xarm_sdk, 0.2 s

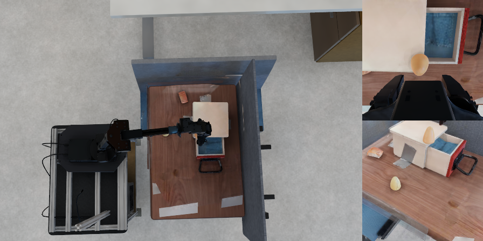R 378 50 177, 0 -1 -100, 3 -100 1, 51. Camera 313 -104 1475, 0 16 -99, 100 0 0
arm.set_servo_cartesian([378.2, 49.6, 177.5, 179.6, -0.1, 1.9])
arm.set_gripper_position(850)

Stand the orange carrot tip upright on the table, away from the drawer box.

arm.set_servo_cartesian([380.2, 54.3, 162.7, 179.7, 0.1, 2.0])
